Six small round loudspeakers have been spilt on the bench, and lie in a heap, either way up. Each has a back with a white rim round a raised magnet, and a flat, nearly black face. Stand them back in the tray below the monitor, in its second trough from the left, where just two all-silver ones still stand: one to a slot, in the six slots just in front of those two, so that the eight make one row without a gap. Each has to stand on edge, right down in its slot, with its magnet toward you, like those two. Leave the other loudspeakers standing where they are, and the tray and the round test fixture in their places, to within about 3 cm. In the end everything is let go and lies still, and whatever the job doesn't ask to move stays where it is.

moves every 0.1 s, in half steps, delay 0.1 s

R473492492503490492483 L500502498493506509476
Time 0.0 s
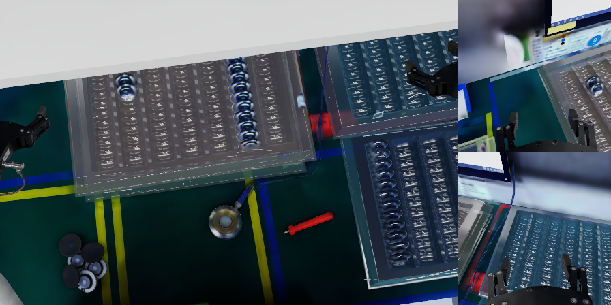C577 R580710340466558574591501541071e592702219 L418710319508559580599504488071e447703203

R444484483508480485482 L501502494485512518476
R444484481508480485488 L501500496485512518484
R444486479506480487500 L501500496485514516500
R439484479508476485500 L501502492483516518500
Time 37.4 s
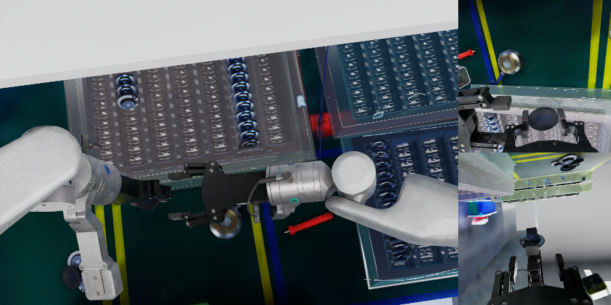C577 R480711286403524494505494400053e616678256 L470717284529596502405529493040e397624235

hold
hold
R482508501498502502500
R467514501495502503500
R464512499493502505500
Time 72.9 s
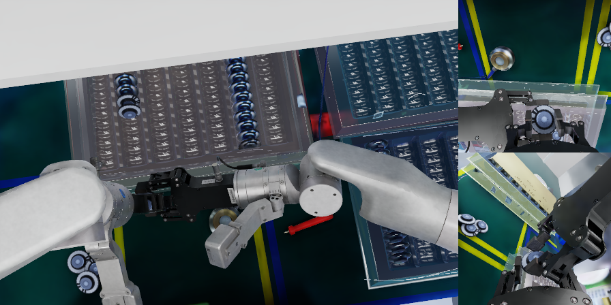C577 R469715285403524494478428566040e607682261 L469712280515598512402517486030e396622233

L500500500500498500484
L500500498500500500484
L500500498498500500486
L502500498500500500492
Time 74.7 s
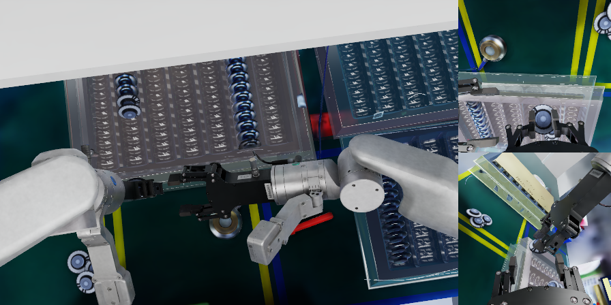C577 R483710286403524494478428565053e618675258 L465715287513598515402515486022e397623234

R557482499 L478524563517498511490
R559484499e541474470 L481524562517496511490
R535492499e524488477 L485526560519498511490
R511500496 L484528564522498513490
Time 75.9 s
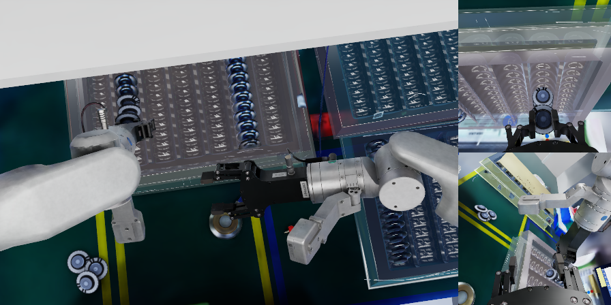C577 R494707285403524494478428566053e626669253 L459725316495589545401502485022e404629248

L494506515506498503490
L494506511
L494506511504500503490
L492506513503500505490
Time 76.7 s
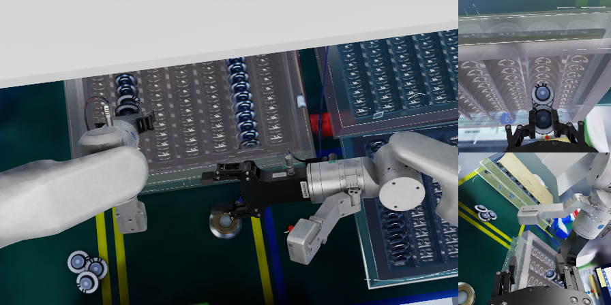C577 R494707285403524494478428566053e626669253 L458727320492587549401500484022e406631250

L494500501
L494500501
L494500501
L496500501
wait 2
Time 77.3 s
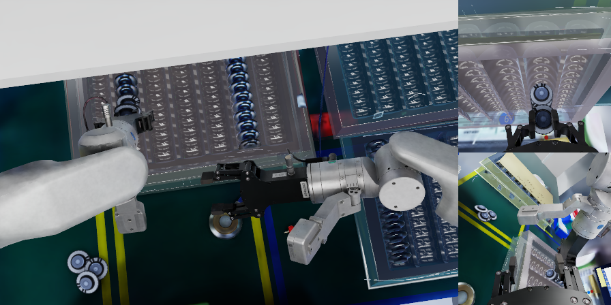C577 R494707285403524494478428566053e626669253 L458727320492587549401500484022e406631250

hold
L498514498508500501490
L499526496514500502490
L502536484508500501490
L504528488506500501490
L505520491506500501490
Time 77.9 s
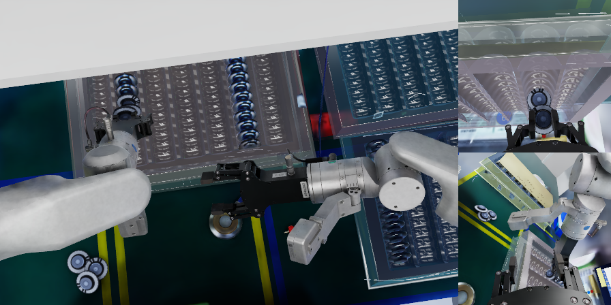C577 R494707285403524494478428566053e626669253 L457732320490582557401499483022e406634250

L505518493
L505516493502500500490
L505514497
L505516495502500500490
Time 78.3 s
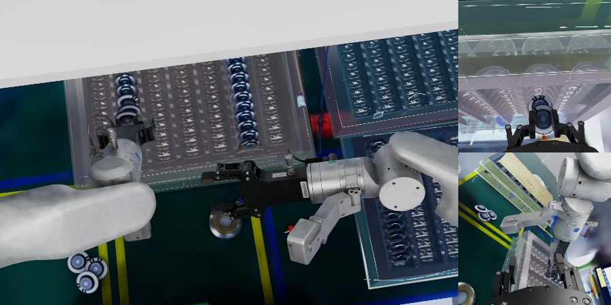C577 R494707285403524494478428566053e626669253 L457734320489580559401499483022e406636251

L503514496504500501490
L503512494
L503506496
hold
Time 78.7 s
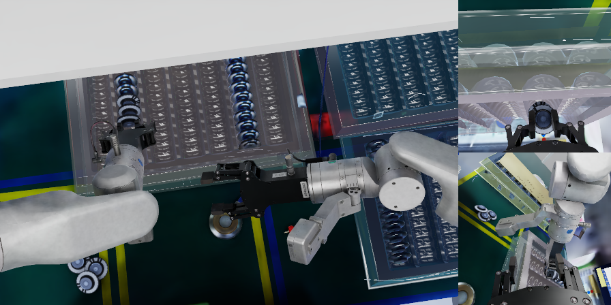C577 R494707285403524494478428566053e626669253 L457737319489579560402499483022e407638251

hold
hold
L502500500500500500514
L502500500500500500511
L502500500500500500507
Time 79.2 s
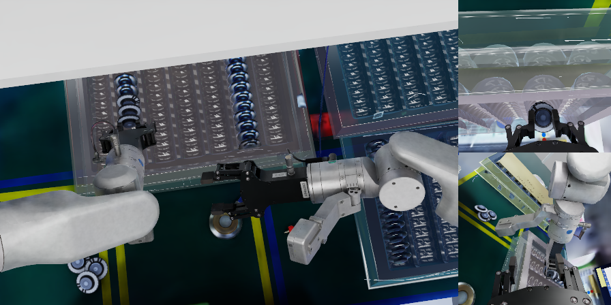C577 R494707285403524494478428566053e626669253 L457737319489579560402499483027e407638252

L500500500
hold
hold
L500484498484500496500
L500468498469500493500
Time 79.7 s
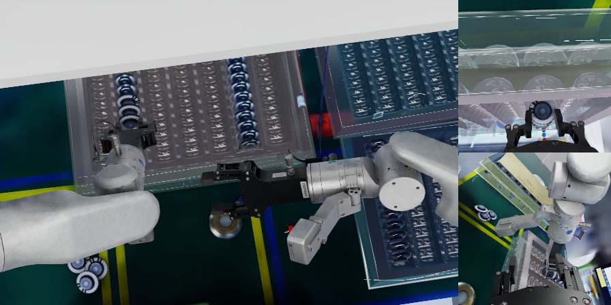C577 R494707285403524494478428566053e626669253 L458737317490583555401499483032e407636252

L498450512469500493500
L498452512468500495500
L498470512484500498500
L500484514
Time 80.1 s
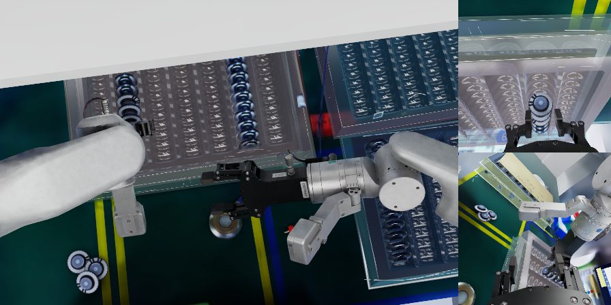C577 R494707285403524494478428566053e626669253 L458729318493593537402500483032e407631252

hold
hold
L490498472488504496500
L480500442479506495500
L475498438479504495500
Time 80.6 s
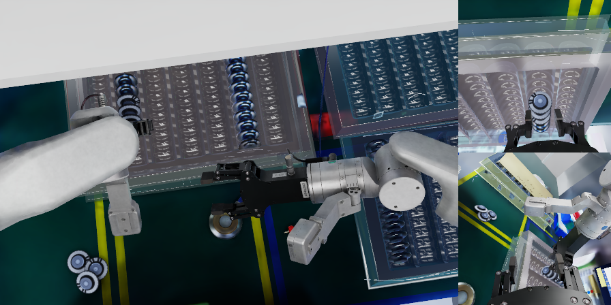C577 R494707285403524494478428566053e626669253 L457729314495595531401500485032e406629250

L477500436477506494500
L476500434475506492500
L475498436477504492500
L475498436479504495500
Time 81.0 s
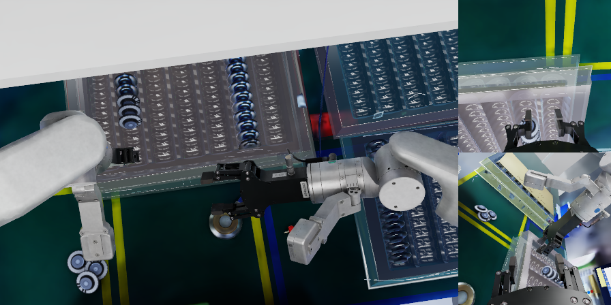C577 R494707285403524494478428566053e626669253 L452730300501599514401503489032e401628243

L476500434477506494500
L477500436477506494500e482510469
L475504438477504494500e484514469
L478510434475504492500
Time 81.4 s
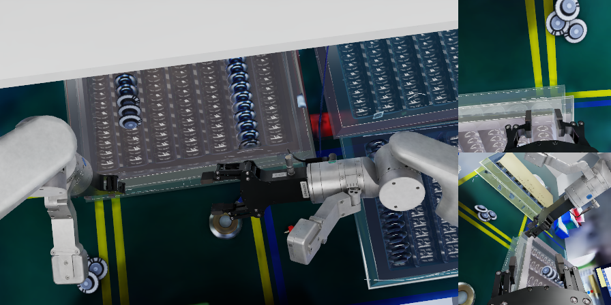C577 R494707285403524494478428566053e626669253 L447730285506600495400506494032e397628237

L476510434477504494500
L476516434477504494500
L476520434475504494500
L477522436477504494500
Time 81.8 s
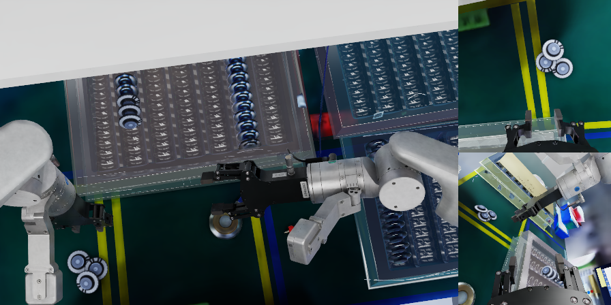C577 R494707285403524494478428566053e626669253 L442732271510597477400509496032e396629233

L486514459486502498500
L489514468488502498500
L489514466488502496500
L489514466488502496500
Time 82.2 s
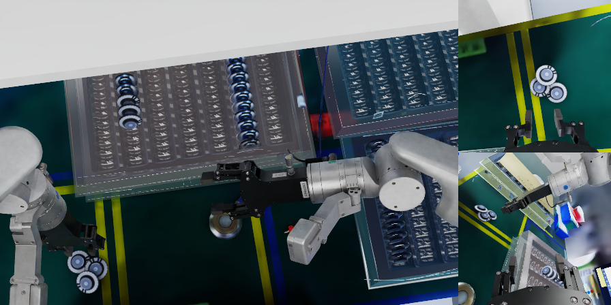C577 R494707285403524494478428566053e626669253 L440735265511594469401511497032e395631232

L490512472490502499500
L491510478492502499500
L495508481492502499500
L496506485
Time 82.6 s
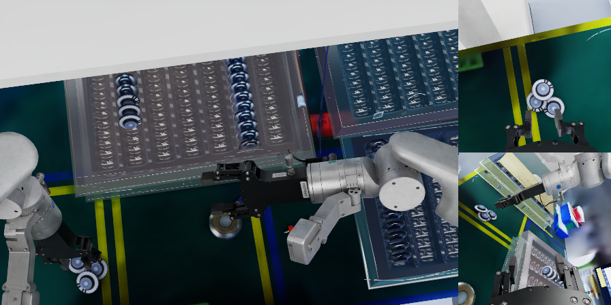C577 R494707285403524494478428566053e626669253 L438737259512592462401512498032e395632232

L496506487496500499500
L496506485494500499500
L496506485
L496506487496502497500
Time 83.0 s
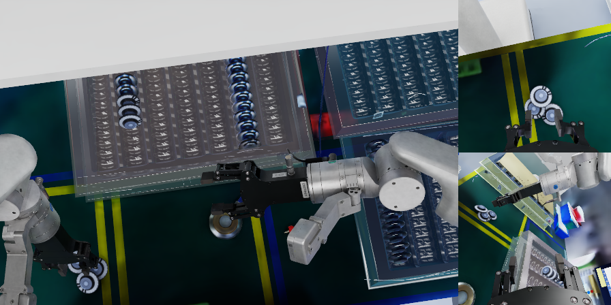C577 R494707285403524494478428566053e626669253 L437738257512591460401513498032e395632232

L497504491
L499502496
hold
hold
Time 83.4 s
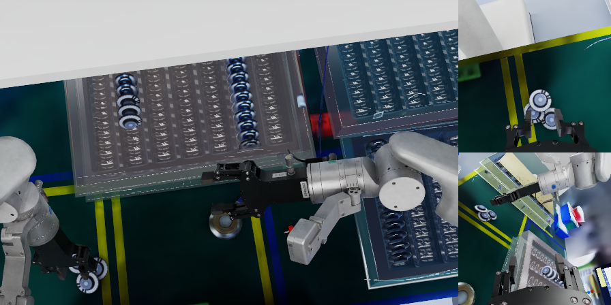C577 R494707285403524494478428566053e626669253 L437738256513590458401514499032e395633232

L503518490
L506532485
L506526485
L504522488
L503522490
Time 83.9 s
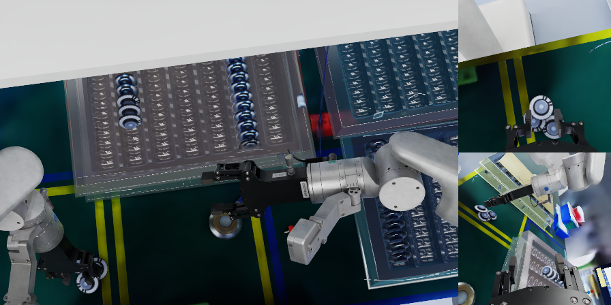C577 R494707285403524494478428566053e626669253 L437743254513590458401514499032e395635232

L503520490
L503514494
L503512494
L503512494
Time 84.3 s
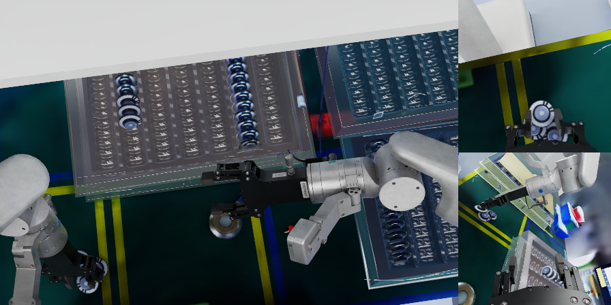C577 R494707285403524494478428566053e626669253 L438746252513590458401514499032e395637232

L503512494
L503510494e504498511
L503510494e504498511
L498508498
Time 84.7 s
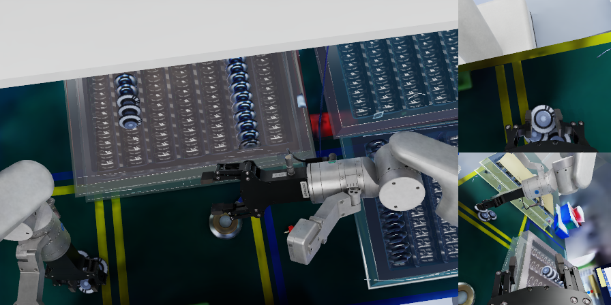C577 R494707285403524494478428566053e626669253 L439749251513590458401514498032e396637233

hold
hold
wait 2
L500500500500500500492
L500500500500500500492
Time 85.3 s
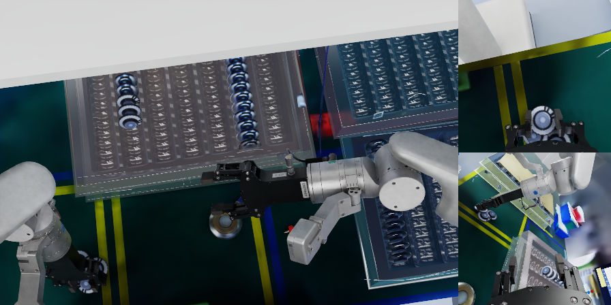C577 R494707285403524494478428566053e626669253 L438749251513590458401514499030e396637233

L500500500500500500484
L500500500500500500484
L500500500500500500486
L500500500500500500492
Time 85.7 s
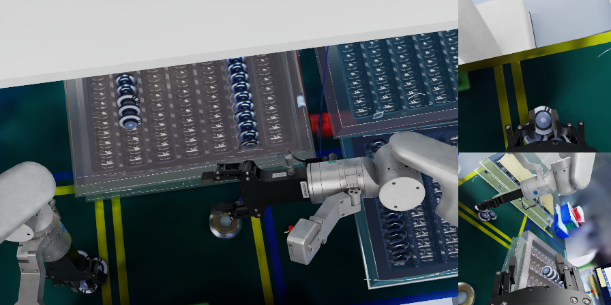C577 R494707285403524494478428566053e626669253 L438749251513590458401514499022e396637233

L500500500500500500492
L500500500500500500492
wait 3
L503474509502498502490
L506446517506498503490
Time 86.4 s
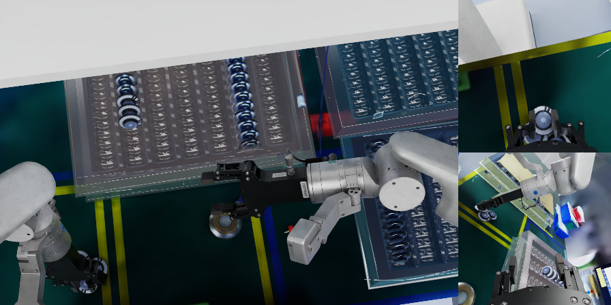C577 R494707285403524494478428566053e626669253 L438749251513590458401513498022e396637233

L512440540516498502490
L516446555524496504490
L519456564528494504490
L522464568528494504490
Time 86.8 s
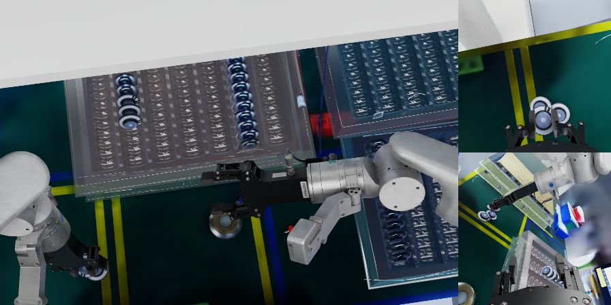C577 R494707285403524494478428566053e626669253 L441738259511595469401511497022e395632230

L519470560523496506490
L519470560525496506490
L521470564528496504490e499502496
L519472560526496504490e500504498
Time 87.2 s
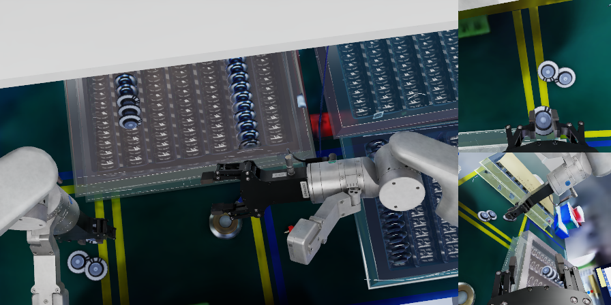C577 R494707285403524494478428566053e626669253 L445732272508599488400507495022e394630229

L522474556523496506490
L523474560525496506490
L521474560526496504490
L519480562525496506490
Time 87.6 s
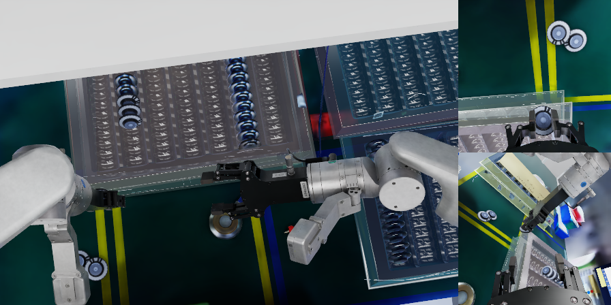C577 R494707285403524494478428566053e626669253 L449728285504600507400505492022e395629231

L522484566527496506490
L522490554523496506490
L522500554523496506490
L522504558523496506490
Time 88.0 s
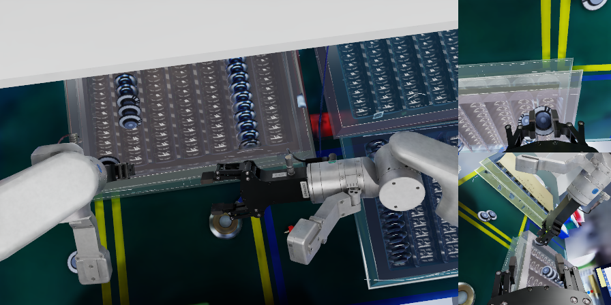C577 R494707285403524494478428566053e626669253 L452725298499597526401502488022e397630235

L521506550520498503490e512524528
L512504528512498502490e506520513
L509508520510498501490
L510506528512498504490
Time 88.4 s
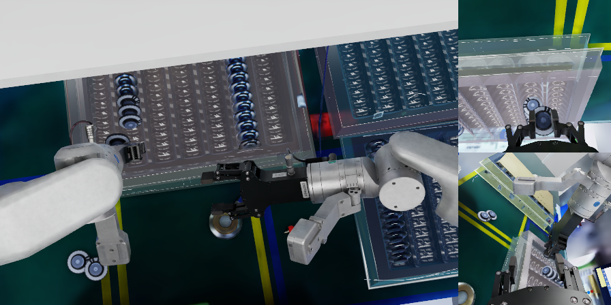C577 R494707285403524494478428566053e626669253 L455726307495592538401501486022e399633240

L511506524510498503490
L507506519508498501490
L506506515506498501490
L504504513506498501490
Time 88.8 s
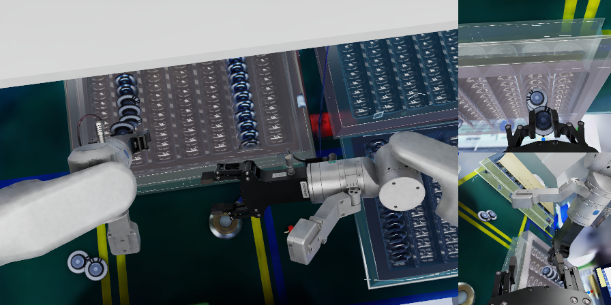C577 R494707285403524494478428566053e626669253 L457727312493589545401500485022e401634243

L504504511
L503504509504500503490
L504502511506500503490
L503504509
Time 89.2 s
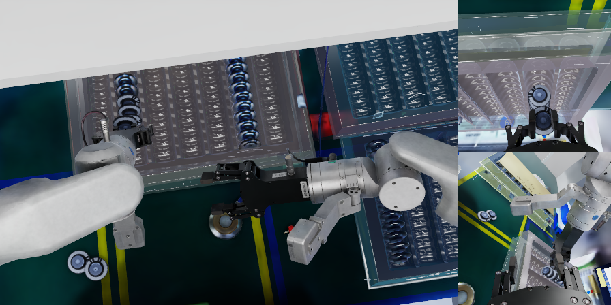C577 R494707285403524494478428566053e626669253 L458727315492587548401500484022e402635245

L501502506
hold
hold
hold
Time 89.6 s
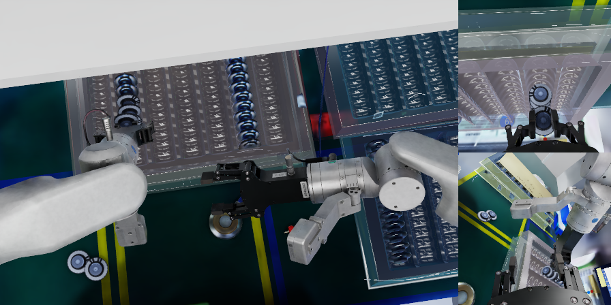C577 R494707285403524494478428566053e626669253 L458727316492587549401499484022e403636246

hold
L501516496506498501490
L501528494510498501490
L502534484508500501490
L504524488
L503520490502500500490
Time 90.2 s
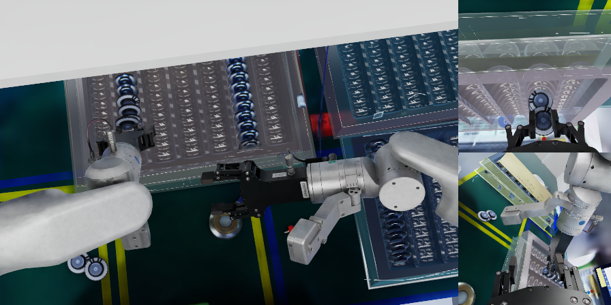C577 R494707285403524494478428566053e626669253 L458732315490583554401500483022e403639246

L503516496504500501490
L501516494
L499514494502498500490
L498514498504498501490
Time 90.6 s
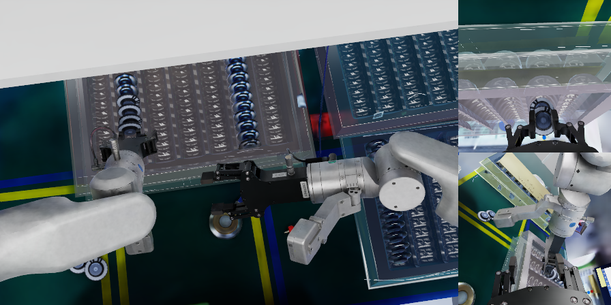C577 R494707285403524494478428566053e626669253 L458735314490582556402500483022e403641247

L499514496
L501512496
L500506498
hold
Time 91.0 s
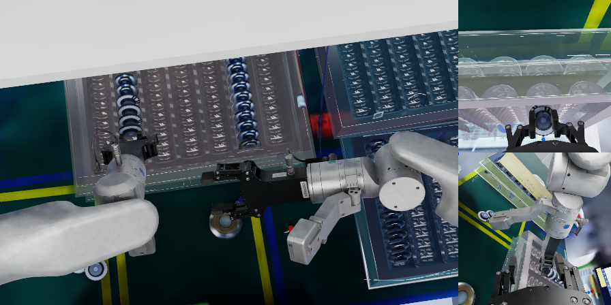C577 R494707285403524494478428566053e626669253 L458737314489582557402500482022e404642247

hold
hold
L500500500502500500514
L500500500502500500511
L500500498500500500508
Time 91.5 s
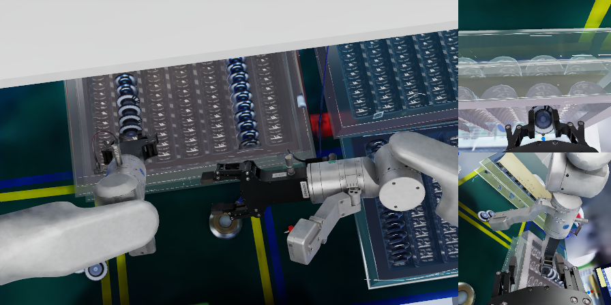C577 R494707285403524494478428566053e626669253 L458737314489581558402500482031e404642247

hold
hold
hold
L500484500484500498500
L500468498468502495500
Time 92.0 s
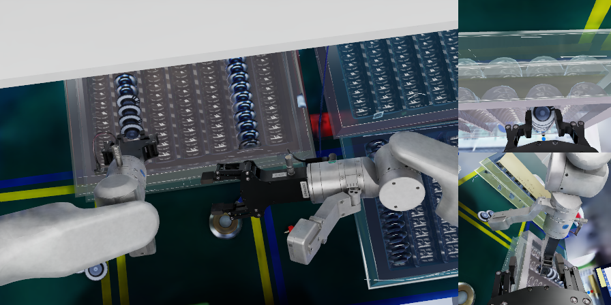C577 R494707285403524494478428566053e626669253 L458737313490583555402499482032e404641247

L498450512469500493500
L496452514469500493500
L498470516484500498500
L500484516
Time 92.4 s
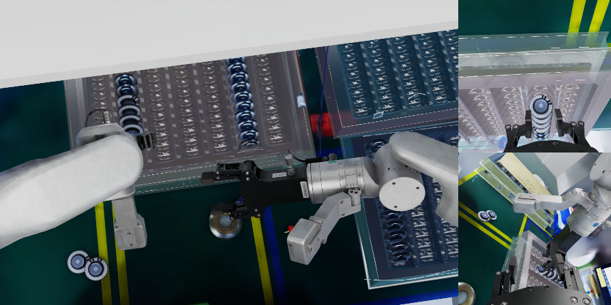C577 R494707285403524494478428566053e626669253 L458730312494594533401500483032e404635248

L502498502
hold
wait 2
L490498472488498498500
L478498444476498496500
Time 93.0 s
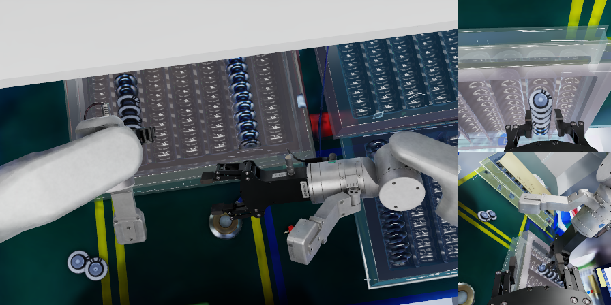C577 R494707285403524494478428566053e626669253 L458730311494595531402499483032e404635248

L479498454480498497500
L479498454480496497500
L475500438474496496500
L477500452480496499500
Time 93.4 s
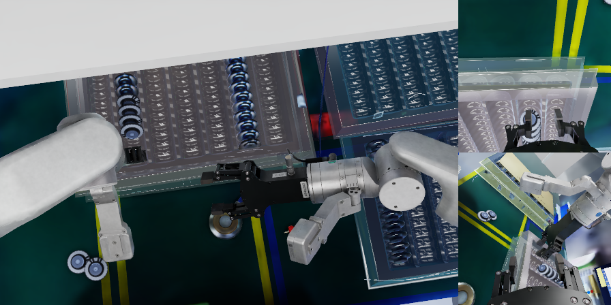C577 R494707285403524494478428566053e626669253 L454730298497599512402499481032e401633244

L479500452478498499500
L477502440472498496500
L476502458482496497500
L478506458478496499500e500482500
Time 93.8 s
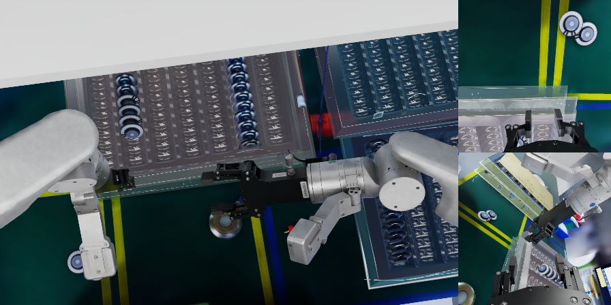C577 R494707285403524494478428566053e626669253 L450730289498600497402498480032e400632242

L478510446468496497500e507480509
L477514454468496497500
L478518458468496497500
L482524459466496497500
